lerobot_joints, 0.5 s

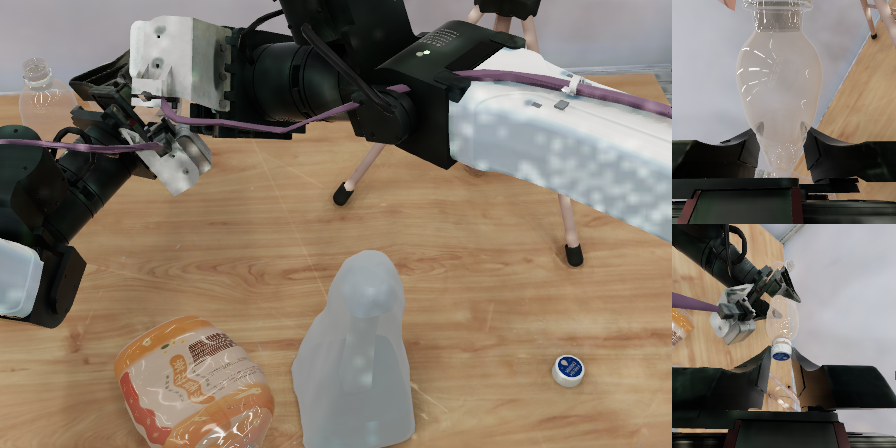R joints 42 102 93 -16 -9 -58, 405 57 281, 55 71 -44, 68 -8 73, 29. L joints -14 112 48 77 25 58, 494 138 222, 76 -62 21, -14 -46 -88, 58. Camera -121 1 707, 65 -5 -76, -7 -100 0
{"right_j1.pos": 42.3, "right_j2.pos": 102.3, "right_j3.pos": 92.7, "right_j4.pos": -16.2, "right_j5.pos": -9.0, "right_j6.pos": -58.3, "right_grip.pos": 33, "left_j1.pos": -14.4, "left_j2.pos": 111.5, "left_j3.pos": 48.2, "left_j4.pos": 77.0, "left_j5.pos": 24.7, "left_j6.pos": 58.1, "left_grip.pos": 64}

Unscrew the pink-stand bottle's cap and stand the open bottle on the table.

{"right_j1.pos": 41.4, "right_j2.pos": 91.3, "right_j3.pos": 85.9, "right_j4.pos": -20.9, "right_j5.pos": -8.9, "right_j6.pos": -61.8, "right_grip.pos": 0, "left_j1.pos": -14.5, "left_j2.pos": 111.8, "left_j3.pos": 48.2, "left_j4.pos": 78.2, "left_j5.pos": 24.5, "left_j6.pos": 57.9, "left_grip.pos": 19}
